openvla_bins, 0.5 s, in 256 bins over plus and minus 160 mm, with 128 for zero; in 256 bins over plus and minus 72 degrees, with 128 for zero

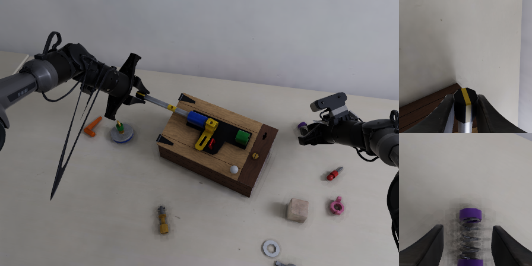R 301 -14 826, -27 -10 96, 92 -31 23, 42. L -149 -97 788, 48 19 85, 39 -92 -2, 20. Camera 697, 0 -60 -80

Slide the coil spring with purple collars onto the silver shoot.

125 125 140 127 128 127 108 128 128 128 128 128 128 0
